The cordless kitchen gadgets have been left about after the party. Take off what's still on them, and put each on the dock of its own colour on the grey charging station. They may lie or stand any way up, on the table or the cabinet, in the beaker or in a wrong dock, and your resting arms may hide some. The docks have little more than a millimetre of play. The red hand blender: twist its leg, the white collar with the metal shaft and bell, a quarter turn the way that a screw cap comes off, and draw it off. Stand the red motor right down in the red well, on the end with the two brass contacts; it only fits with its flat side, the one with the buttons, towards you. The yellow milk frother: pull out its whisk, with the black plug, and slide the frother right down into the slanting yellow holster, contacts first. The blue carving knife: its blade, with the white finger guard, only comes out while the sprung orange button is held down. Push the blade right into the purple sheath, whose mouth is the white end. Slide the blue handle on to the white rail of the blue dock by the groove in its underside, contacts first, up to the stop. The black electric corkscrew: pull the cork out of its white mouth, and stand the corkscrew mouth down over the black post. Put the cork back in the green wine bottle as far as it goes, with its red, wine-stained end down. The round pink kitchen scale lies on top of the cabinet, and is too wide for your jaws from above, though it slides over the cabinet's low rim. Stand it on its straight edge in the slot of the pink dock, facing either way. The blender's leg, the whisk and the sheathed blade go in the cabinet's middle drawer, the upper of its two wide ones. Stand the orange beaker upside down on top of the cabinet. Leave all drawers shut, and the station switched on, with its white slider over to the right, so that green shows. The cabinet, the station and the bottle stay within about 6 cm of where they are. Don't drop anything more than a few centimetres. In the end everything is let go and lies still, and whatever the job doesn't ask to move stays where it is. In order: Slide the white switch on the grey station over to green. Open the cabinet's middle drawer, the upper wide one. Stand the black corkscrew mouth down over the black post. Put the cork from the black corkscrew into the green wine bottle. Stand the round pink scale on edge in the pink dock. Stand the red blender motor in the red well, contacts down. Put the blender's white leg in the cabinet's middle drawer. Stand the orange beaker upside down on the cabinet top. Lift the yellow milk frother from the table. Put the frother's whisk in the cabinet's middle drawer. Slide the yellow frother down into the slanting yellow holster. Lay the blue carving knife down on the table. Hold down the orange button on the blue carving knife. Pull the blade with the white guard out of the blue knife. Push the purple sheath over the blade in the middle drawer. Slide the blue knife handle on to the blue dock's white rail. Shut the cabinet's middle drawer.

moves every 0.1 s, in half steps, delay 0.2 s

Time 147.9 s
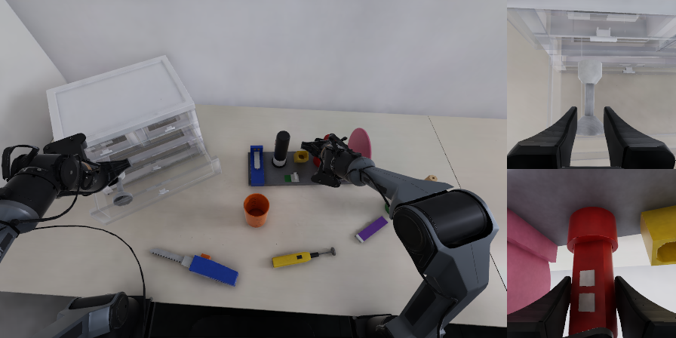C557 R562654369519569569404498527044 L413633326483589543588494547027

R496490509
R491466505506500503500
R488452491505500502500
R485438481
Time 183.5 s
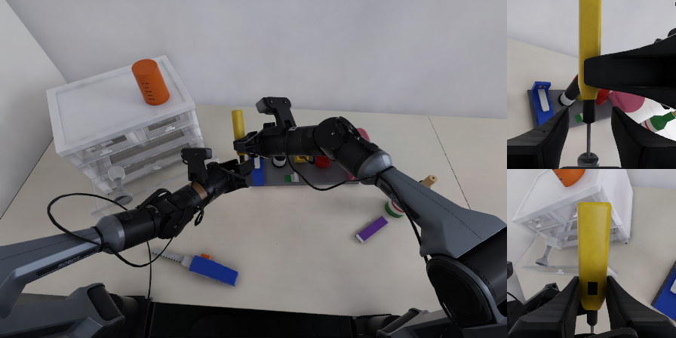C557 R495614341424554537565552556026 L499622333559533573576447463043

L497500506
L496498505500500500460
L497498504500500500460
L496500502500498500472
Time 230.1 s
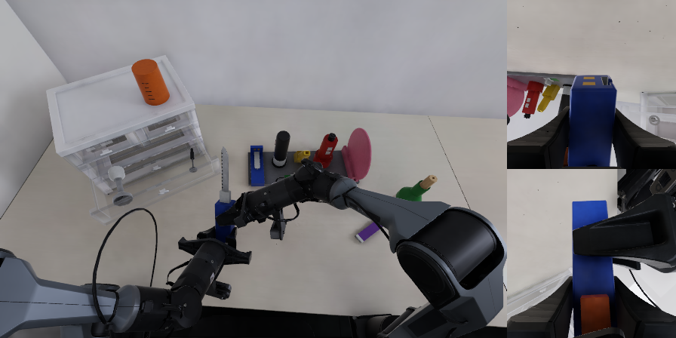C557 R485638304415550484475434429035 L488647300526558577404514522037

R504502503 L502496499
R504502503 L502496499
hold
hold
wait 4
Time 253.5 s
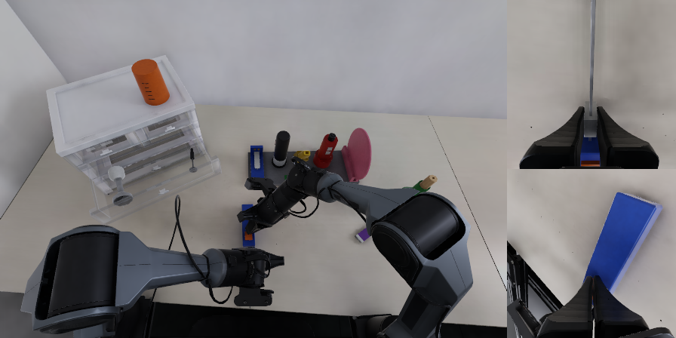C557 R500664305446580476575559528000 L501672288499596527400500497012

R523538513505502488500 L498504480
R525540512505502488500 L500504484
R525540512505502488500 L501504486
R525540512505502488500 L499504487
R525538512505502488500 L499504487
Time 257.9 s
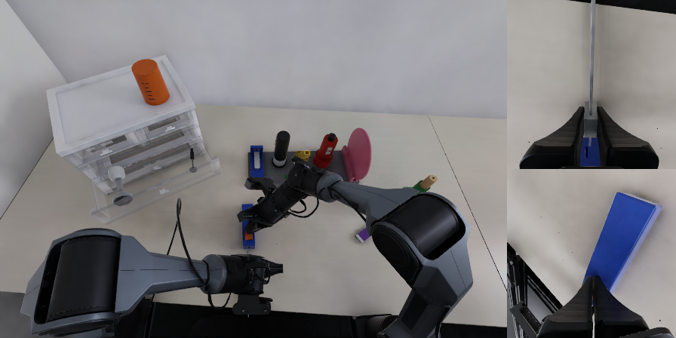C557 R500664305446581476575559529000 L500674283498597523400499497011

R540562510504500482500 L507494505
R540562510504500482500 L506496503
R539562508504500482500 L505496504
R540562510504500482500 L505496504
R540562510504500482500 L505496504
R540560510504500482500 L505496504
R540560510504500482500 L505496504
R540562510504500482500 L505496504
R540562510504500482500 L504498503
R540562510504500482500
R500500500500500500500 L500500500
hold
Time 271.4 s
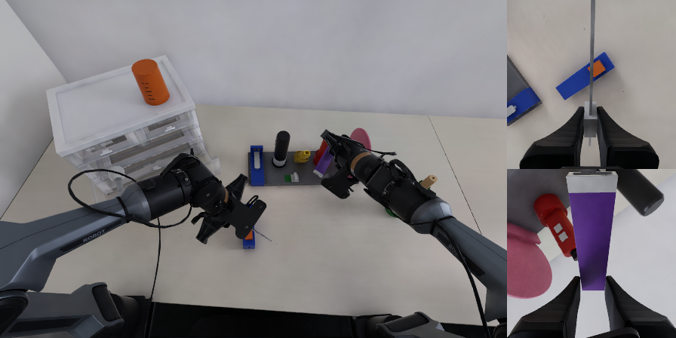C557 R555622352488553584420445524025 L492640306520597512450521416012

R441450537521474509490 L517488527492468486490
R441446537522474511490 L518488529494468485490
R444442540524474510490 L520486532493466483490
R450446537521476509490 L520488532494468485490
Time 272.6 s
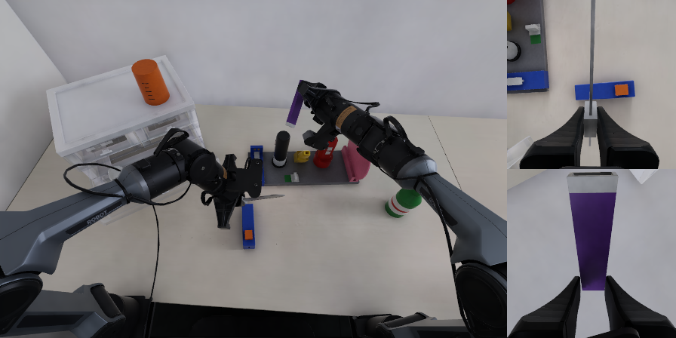C557 R531593371452518586429435474025 L497635314533593513500513401012

R434446525516472507490 L518484536493466483490
R426454518515470506490 L518482540492462482490
R417464511513468507490 L520480544491458480490
R432488492509474504490 L522478547492454477490
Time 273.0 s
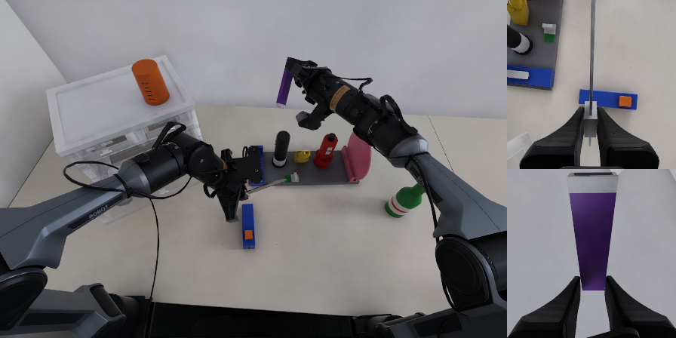C557 R523583377441508580435436459025 L498633318537592514518508402012

R450506480506482503490 L522478547491452475490
R472512481504488503490 L521478550489452476490
R484510488501492502490 L521476550488452475490
R491504491499494503490 L521476550488454475490
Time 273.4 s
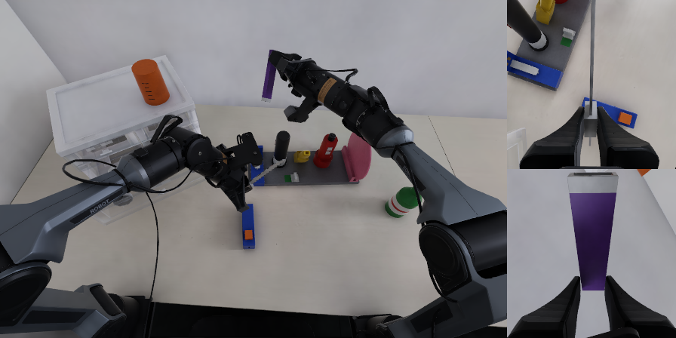C557 R514582376433504574440438449025 L501630323543589518541499409012

R492504493 L518476549491454475490
R493504495 L516476550491452475490
R493504495 L516476550491454475490
R494504494 L514480542494466481490
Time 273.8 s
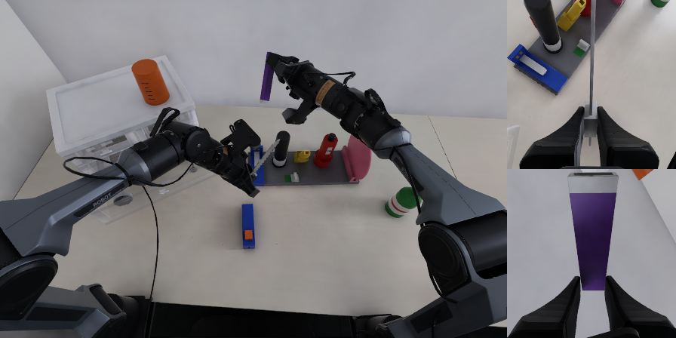C557 R513582375433503574441438449025 L503628328547585523561487422012

R496504497 L512482539495470482490
R497504499 L511484537496472484490
L511484537496472484490
L509484534497478486490
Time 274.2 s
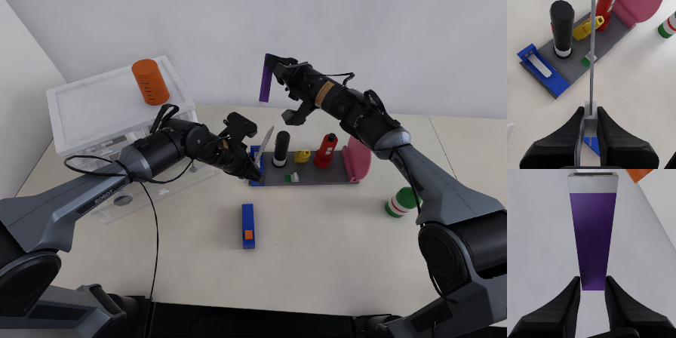C557 R513582375431503573442437448025 L504626332550583527572478434012

L509484534497478486490
L509484534497478486490
L509484536497476486490
L508486532499482489490
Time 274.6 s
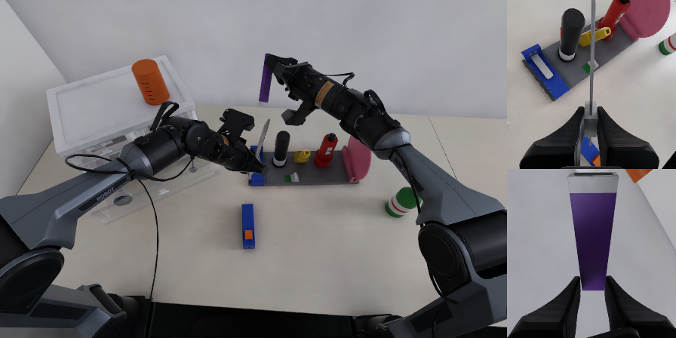C557 R513583375431503573442437448025 L505625334551581529577472443012

L507488526502488492490
L505492522503492494490
L504492520504494495490
L503494519503494496490
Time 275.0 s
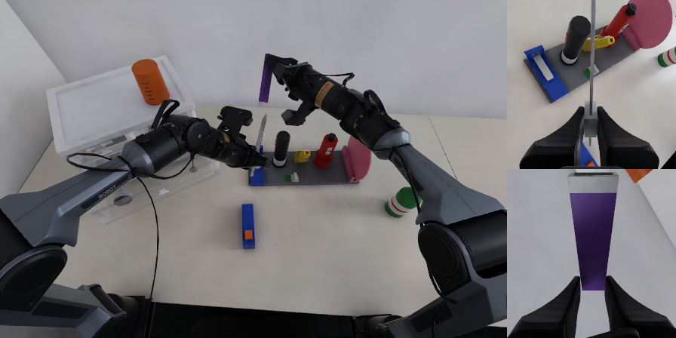C557 R513583375431503573442437448025 L505624336552580531580469448012

L505494518503496496490
L503494514
L501494511
L501496506
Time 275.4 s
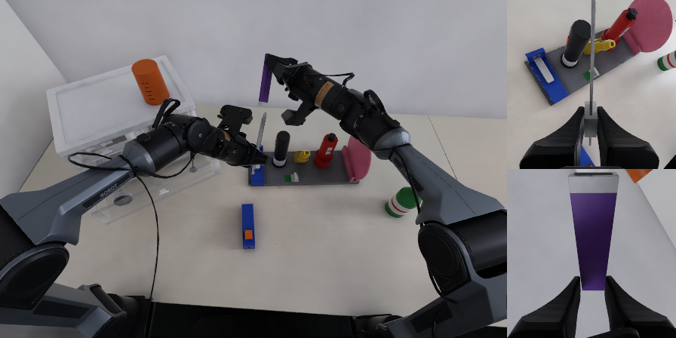C557 R513583375431503573442437448025 L506623337552579532580468450012

hold
hold
hold
hold
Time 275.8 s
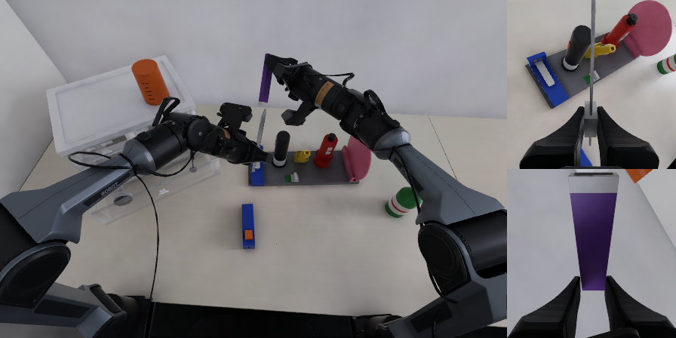C557 R513583375431503573443437448025 L506623338552579533580468450012

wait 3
R506506503498502501490
R515510506
R516514507497502504490
R516518509
R511514503
R505510497
R503506494
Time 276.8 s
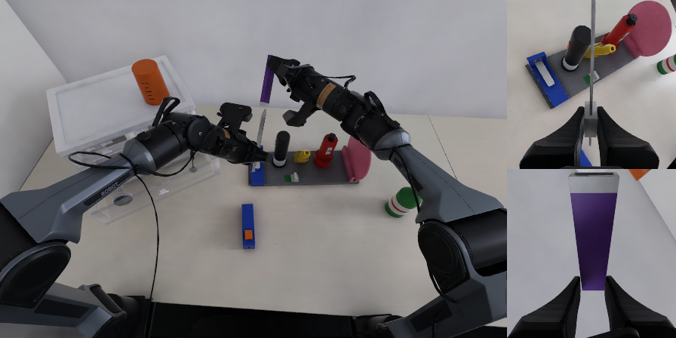C557 R514585376432503573444434450025 L506623338552579533580468450012

R502502492
R500500491
R499498489
R499496489
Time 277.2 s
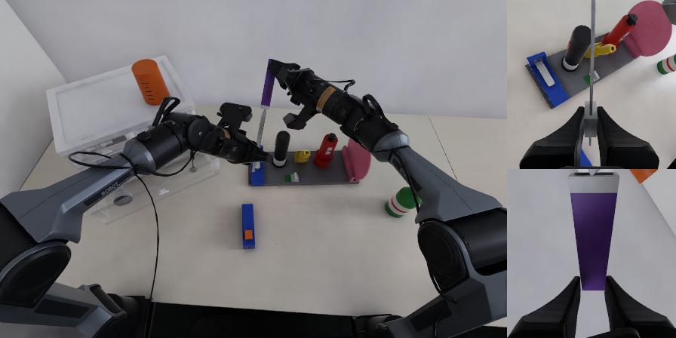C557 R515587375432504574443433451025 L506623338552579533580468450012

R498496488
R495496487
R494498485
R493500483
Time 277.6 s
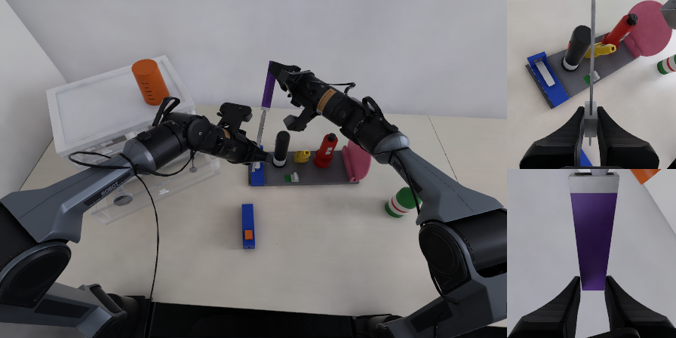C557 R515588375433504574443434452025 L506623338552579533580468450012

R495502482
R495498487
R497492490
R498492492
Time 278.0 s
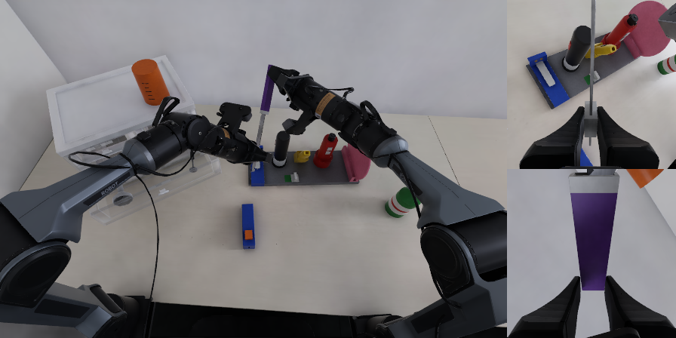C557 R514589373433504574443433452025 L506623339552579533580468450012

R498492492
R498492492
R499492494
R500494496
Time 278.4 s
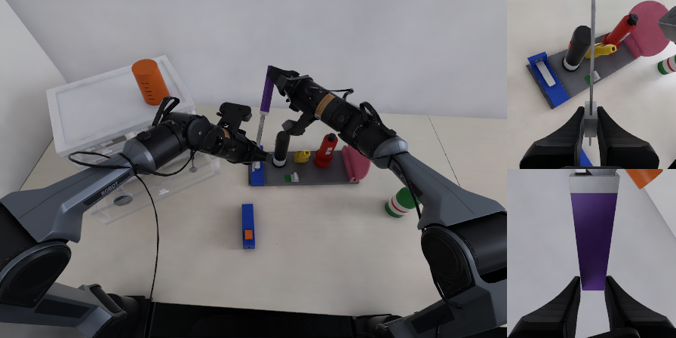C557 R514589373432504574443434451024 L506623339552579533580468450012

hold
hold
hold
hold
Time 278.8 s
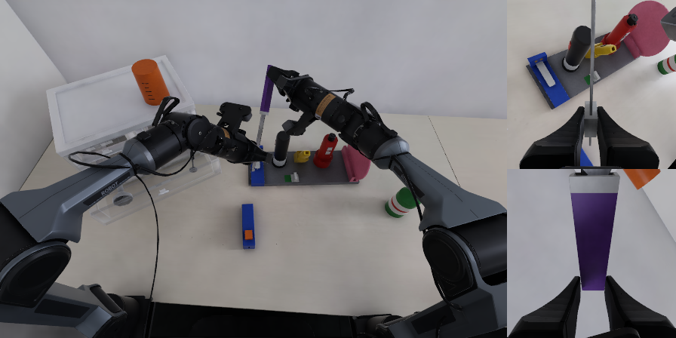C557 R514588372432503573443435450024 L506623339552579533580468450012

R499502498500498500490 L501498502502498499490
R497506495 L503496505
R493510492499496498490 L502492512505496497490
R492514490 L505488518507496496490
R493516488498498496490 L504484520505496497490
R494520485 L504480523505498497490
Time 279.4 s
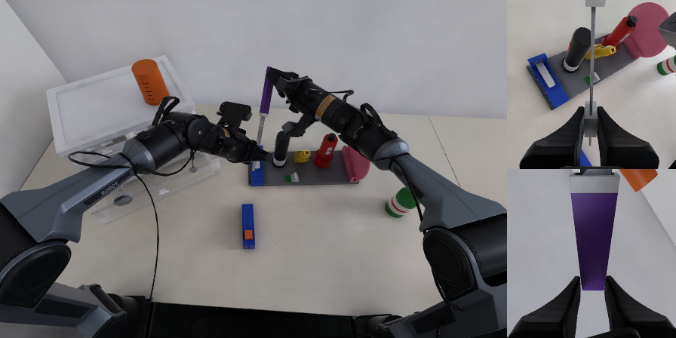C557 R514589371431503572444434449024 L506622339553578534580468450012

R495522487 L501480522
R492526486 L500480521
R492526486 L500480521
R492526486 L500478521
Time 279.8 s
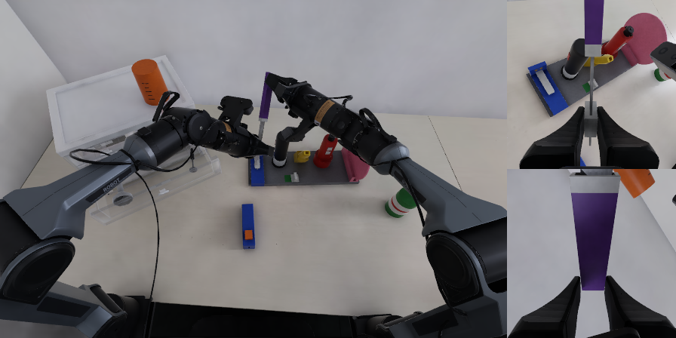C557 R513591369431504572443435449024 L507619342554577536580467450012

R492526486 L498476522
R491528484 L498476522
R491528484 L498476522
R492528486 L500478521
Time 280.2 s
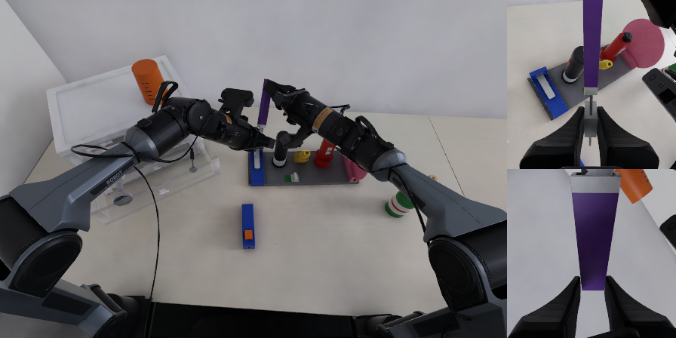C557 R512594366431504572443435449024 L507616345554577535580467450012

R494526489 L499480519
R495524491 L500482516
R492522493 L499484514
R490522494 L497484515506496499490
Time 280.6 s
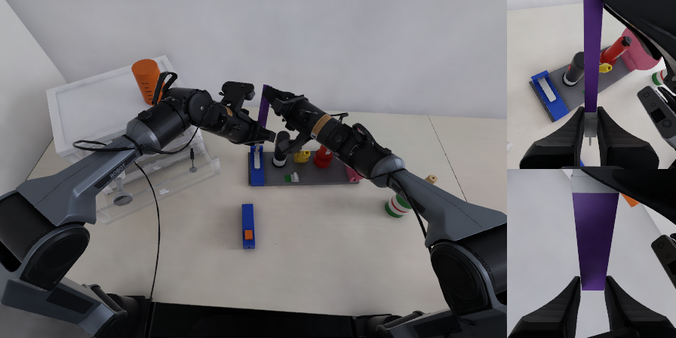C557 R512595364431503573444435449024 L508615346553578533580467450012

R494516497 L497490511504498500490
R497512499499498498490 L498494508
R498508501 L497498504503500501490
R500506500 L499498503
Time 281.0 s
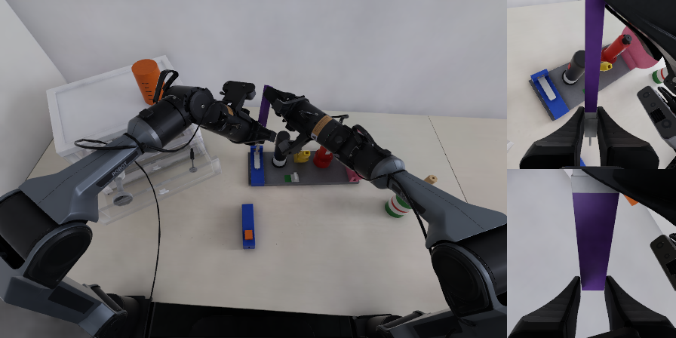C557 R512595364432502573444435449024 L508615346553578533580467450012

R502504504500500500490 L498502501502500504490
R502502504 L498504496499500503490
L499504498
L497504499
L497504499
L496504500
L496504500
L496504500
L497504499
L497504499
L497502499
hold
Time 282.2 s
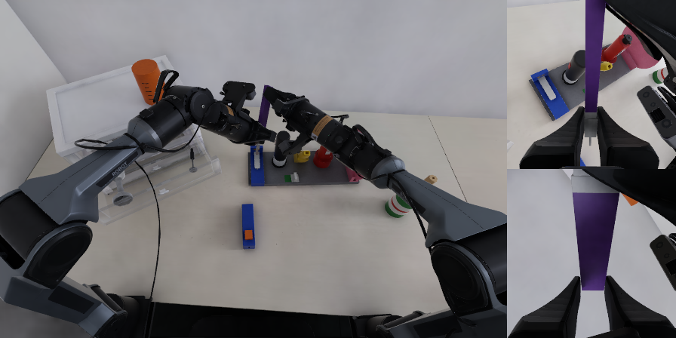C557 R512595364431502573444435449024 L508615346553578533580467450012

R501500502500502500520
R501500502500502500520
R501500502500502500516
hold
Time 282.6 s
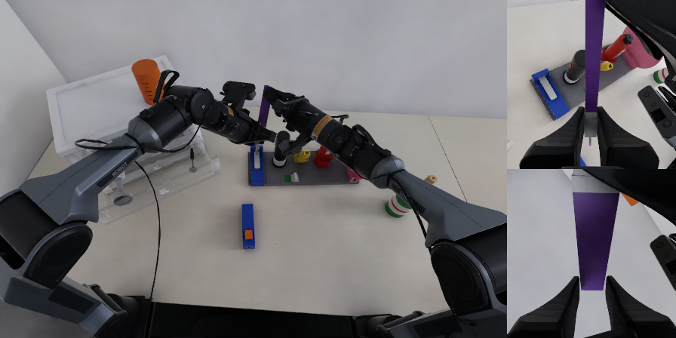C557 R512595364431502573444435449041 L507615346552579533581468450012

R514502488
R527504474497500499500
R534504463
R533502457
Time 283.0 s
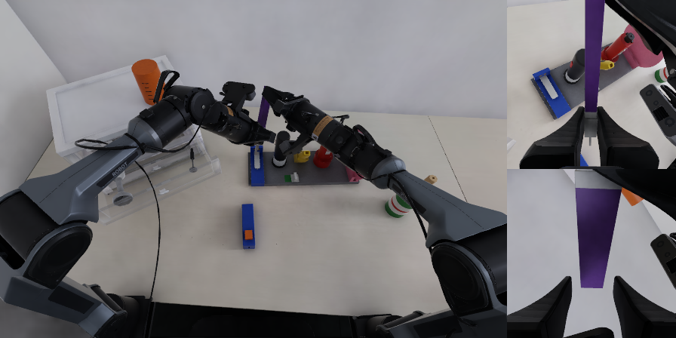C557 R514596364432503573443435450042 L507615346552579533581468450012

R527512467488504502523 L488500502495490496490
R524524478478510505523 L475500505491478491490
R522538486465514508512 L465502503486466487490
R521552488457518510500 L459498504485460485490
